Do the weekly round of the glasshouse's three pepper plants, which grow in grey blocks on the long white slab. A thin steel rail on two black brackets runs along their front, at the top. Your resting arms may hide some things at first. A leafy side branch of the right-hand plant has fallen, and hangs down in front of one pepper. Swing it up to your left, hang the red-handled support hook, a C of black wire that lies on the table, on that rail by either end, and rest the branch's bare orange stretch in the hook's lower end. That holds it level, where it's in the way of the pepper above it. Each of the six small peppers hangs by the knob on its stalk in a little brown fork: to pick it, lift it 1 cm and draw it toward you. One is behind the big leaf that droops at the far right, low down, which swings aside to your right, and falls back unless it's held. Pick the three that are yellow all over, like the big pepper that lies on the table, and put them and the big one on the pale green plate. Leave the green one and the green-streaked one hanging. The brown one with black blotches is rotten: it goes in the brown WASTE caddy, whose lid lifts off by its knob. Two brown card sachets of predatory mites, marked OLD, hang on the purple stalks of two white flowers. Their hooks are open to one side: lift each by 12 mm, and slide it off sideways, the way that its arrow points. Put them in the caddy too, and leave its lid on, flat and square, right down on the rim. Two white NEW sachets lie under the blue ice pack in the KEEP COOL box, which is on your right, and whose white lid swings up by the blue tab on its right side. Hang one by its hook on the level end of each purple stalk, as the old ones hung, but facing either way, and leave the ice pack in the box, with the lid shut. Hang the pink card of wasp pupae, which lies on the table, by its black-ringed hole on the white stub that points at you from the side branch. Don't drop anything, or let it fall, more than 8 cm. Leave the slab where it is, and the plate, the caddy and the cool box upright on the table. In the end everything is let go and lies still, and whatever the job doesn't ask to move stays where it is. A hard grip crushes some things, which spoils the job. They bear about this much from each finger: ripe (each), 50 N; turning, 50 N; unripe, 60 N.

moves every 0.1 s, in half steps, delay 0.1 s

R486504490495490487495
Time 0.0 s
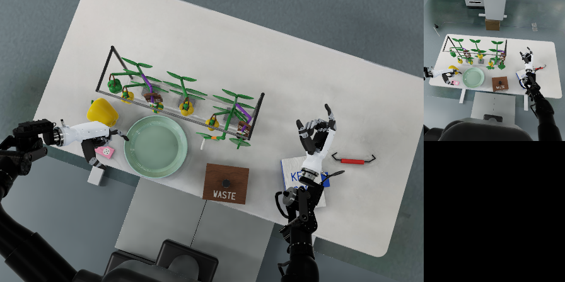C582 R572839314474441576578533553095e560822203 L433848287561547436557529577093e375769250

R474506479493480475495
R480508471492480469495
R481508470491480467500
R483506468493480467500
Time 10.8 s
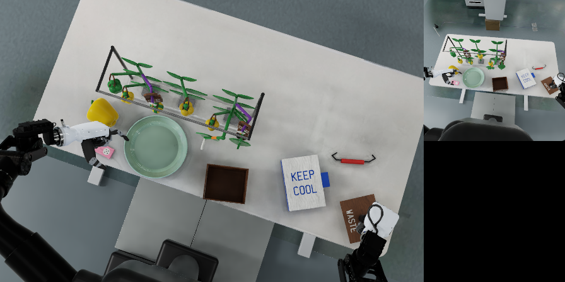C582 R617874241482598512566503575023e594780172 L433848287561547436557529577093e375769250

R516514490499506496490
R513510494499504496490
R509510495499504498490
R511508496
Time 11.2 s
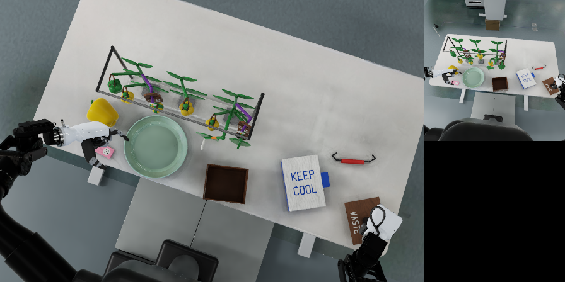C582 R620877239485598512569501572023e594782172 L433848287561547436557529577093e375769250

R511508494499504498490
R509508497501504496490e498498513
R508508497e498498513
R503498508
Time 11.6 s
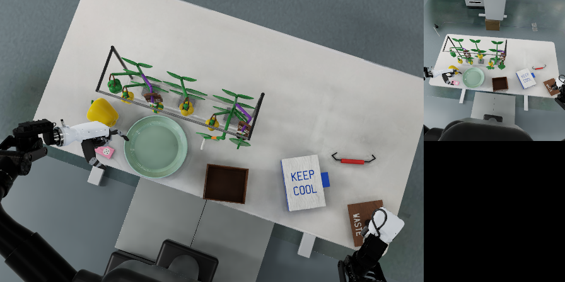C582 R623879237488598512571500570023e594782174 L433848287561547436557529577093e375769250

R499498504
hold
hold
R500516500
R500530500
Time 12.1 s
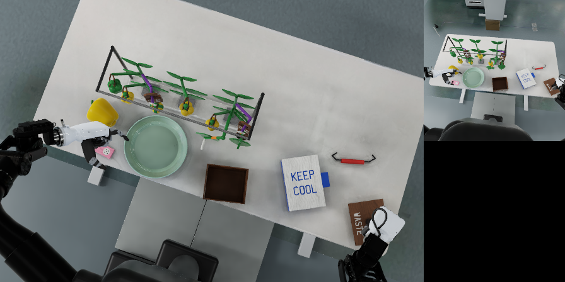C582 R623879238488598513571499570023e594783174 L433848287561547436557529577093e375769250

R497528499
R497518499
R498508501500500500515
R499504498500500500515
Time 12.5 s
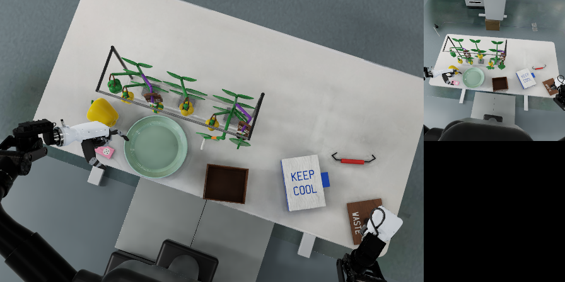C582 R623883238488598513571500570023e593785176 L433848287561547436557529577093e375769250

R499502498500500500508
hold
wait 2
R500486500
R500472500
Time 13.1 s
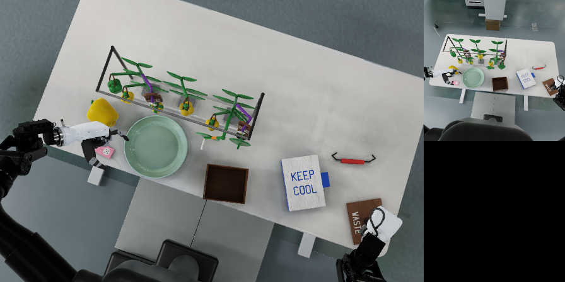C582 R623883238488598513571500570027e593785176 L433848287561547436557529577093e375769250

R504462501500500500540
R504460501500500500540
R503474503502502499524
R503490503502502499510
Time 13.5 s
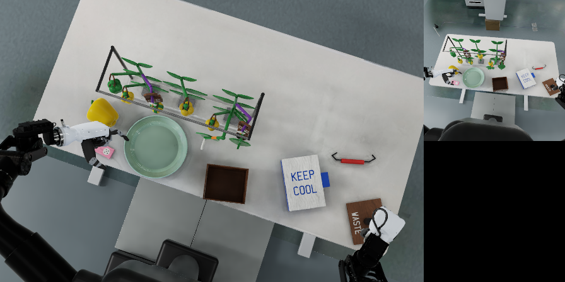C582 R623877238487598512571500570064e594781174 L433848287561547436557529577093e375769250

R501498502500500500506
hold
hold
L507500502499498498500e500502500
L523498507500494494500e501506502
